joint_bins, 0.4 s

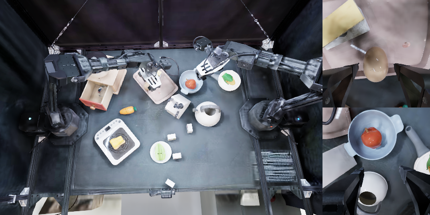R joints -33 -12 28 1 61 27, 171 -185 152, 11 18 -98, 51 -85 -10, 56. L joints 26 26 2 0 62 -5, 186 71 33, -1 1 -100, -86 -50 0, 58. Camera -275 18 974, 34 -1 -94, -3 -100 0

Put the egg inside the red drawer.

128 128 128 128 128 128 226 128 127 129 128 127 128 239
